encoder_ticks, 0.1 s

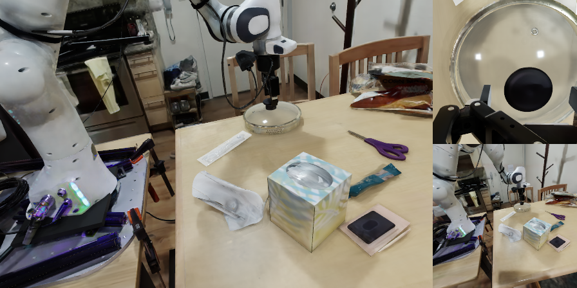R joints 17 34 6 -109 -5 143 32, 588 239 82, 1 0 -100, 10 100 1, 88. Camera 316 -590 478, 5 85 -53, 97 -17 -17
2236,2430,2114,812,1988,3675,2415,88

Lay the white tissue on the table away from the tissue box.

2223,2378,2116,766,1998,3657,2425,88
